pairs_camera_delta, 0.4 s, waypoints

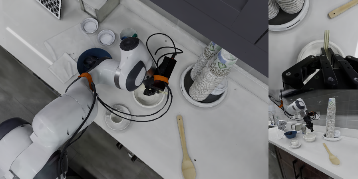R 103 2 1121, 35 45 82, -41 86 -30, 12. Camera 1192, 0 -31 -95

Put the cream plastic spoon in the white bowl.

position x=+14 y=+25 z=+49 rotation rx=+0.0 ry=+2.9 rz=-1.1 grip=-12
